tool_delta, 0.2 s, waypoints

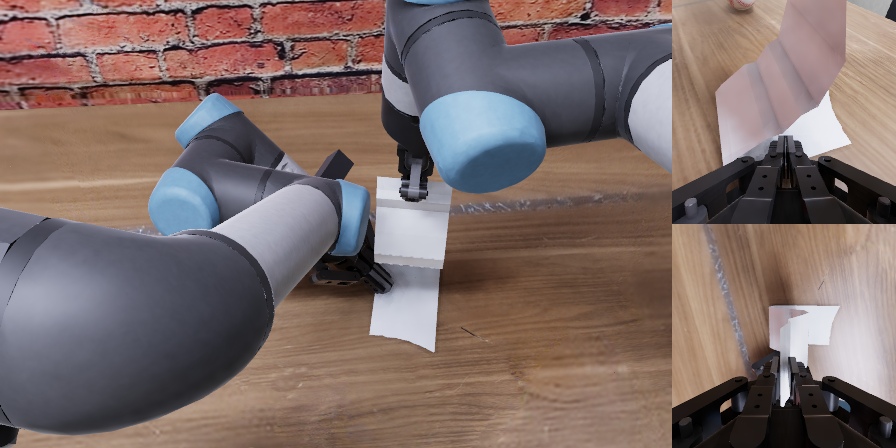R 81 585 541, 2 99 16, -13 16 -98, 8. L 52 777 555, 71 61 -34, -44 1 -90, 1. Camera 799, 0 77 64, 100 0 0

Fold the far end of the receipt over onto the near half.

R502482500497500500492 L500500500500500500499
